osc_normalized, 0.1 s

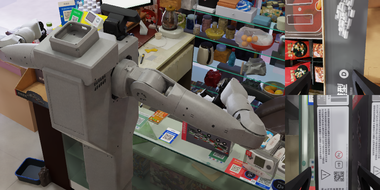R 453 -341 216, 0 36 -93, 100 -2 0, 67. L 486 751 240, 15 -27 -95, -99 3 -17, 59. Base. Head 0 55. Camera -1111 -825 1466, 71 41 -58, 50 -87 0

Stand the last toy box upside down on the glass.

[0.001, -0.017, 0.102, -0.001, -0.006, -0.001, -0.51, 0.001, 0.001, 0.002, 0.003, -0.002, 0.000, -0.31, 0.000, 0.000, 0.000, 0.000, 0.000]
